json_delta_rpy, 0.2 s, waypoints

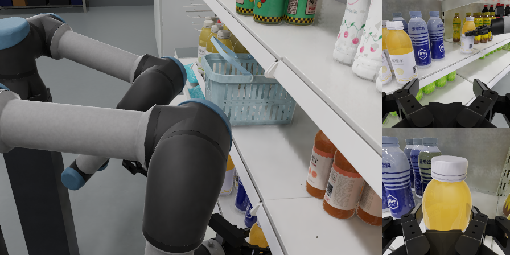R 627 -176 -191, 84 47 -26, 49 -87 0, 64. L 403 179 -194, 72 -64 -26, -67 -74 -1, 85. Camera 358 -879 506, 12 88 -47, 99 -14 0

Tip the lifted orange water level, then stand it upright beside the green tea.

{"right": {"position": {"x": 0.1, "y": 0.0, "z": -0.1}, "rotation": {"roll": 0.1, "pitch": 0.1, "yaw": 0.0}, "grip": 0.35}, "left": {"position": {"x": 0.0, "y": 0.1, "z": 0.1}}}
